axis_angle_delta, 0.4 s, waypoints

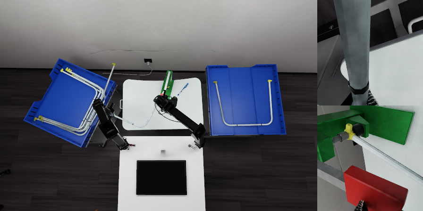R 363 -8 258, 59 8 -81, -81 17 -57, 0. L 253 402 133, -12 -27 -96, 90 -43 1, 13. Camera 6 3 1712, 20 1 -98, -3 -100 -2

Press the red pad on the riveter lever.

right position: -0.8 -3.2 7.4; rotation: -0.26 0.90 0.34 2.4
left position: -1.9 1.5 1.3; rotation: -0.29 0.37 0.88 1.5; gripper: 0.0
